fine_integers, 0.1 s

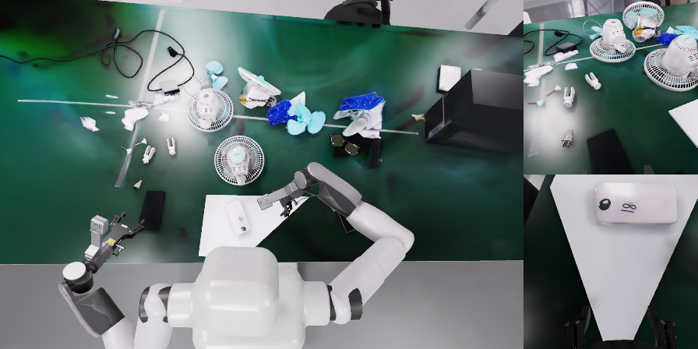R 326 -104 99, -14 30 -94, 93 38 -2, 70. L 261 432 162, 76 -30 -58, -38 -92 -1, 70. Camera 66 -18 1299, 31 -2 -95, -1 -100 1
32598,-10367,9905,-15871,-23582,-2475,7040,26139,43243,16158,25997,-5254,13455,7040

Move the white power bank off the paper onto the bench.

32396,-7694,9520,-14161,-25158,-1913,7040,26139,43243,16158,25997,-5254,13455,7040
